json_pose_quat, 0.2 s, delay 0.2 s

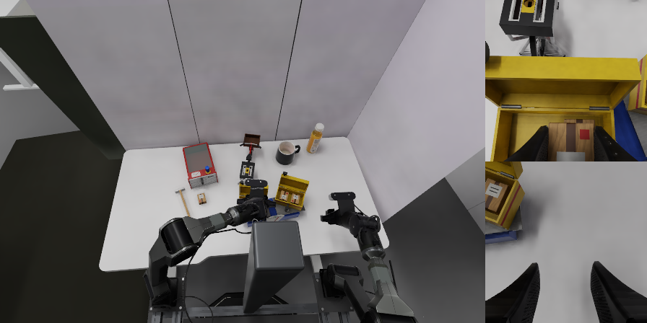R 212 -325 177, 52 2 -86, 3 -100 -1, 40. L 294 -41 148, 53 -9 -84, -14 -99 1, 34. Camera -127 34 1072, 55 -3 -84, -5 -100 0
{"right": {"position": [0.212, -0.325, 0.177], "rotation": [0.006, -0.963, -0.013, -0.269], "gripper": 0.040}, "left": {"position": [0.294, -0.041, 0.148], "rotation": [0.027, 0.957, -0.067, 0.281], "gripper": 0.034}}

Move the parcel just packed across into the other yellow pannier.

{"right": {"rotation": [0.006, -0.963, -0.013, -0.268]}, "left": {"position": [0.272, -0.108, 0.150], "rotation": [0.041, 0.955, -0.096, 0.279], "gripper": 0.030}}
